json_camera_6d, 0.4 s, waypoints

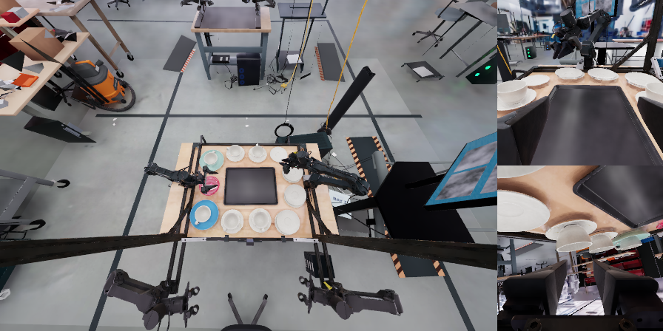R 242 -26 1016, -71 -13 69, -60 63 -50, 31. L -210 90 912, 100 -3 7, 6 92 -40, 80. Camera 1055, 0 -41 -91
{"right": {"position": [0.242, -0.026, 1.016], "rotation": [0.371, 0.766, 0.525, -0.598, 0.629, -0.496], "gripper": 0.031}, "left": {"position": [-0.210, 0.090, 0.912], "rotation": [0.052, -0.400, -0.915, 0.060, 0.916, -0.397], "gripper": 0.080}}

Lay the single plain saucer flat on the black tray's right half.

{"right": {"position": [0.267, -0.058, 1.066], "rotation": [0.258, 0.955, 0.146, -0.804, 0.296, -0.515], "gripper": 0.030}, "left": {"position": [-0.210, 0.090, 0.912], "rotation": [0.052, -0.400, -0.915, 0.061, 0.916, -0.397], "gripper": 0.080}}
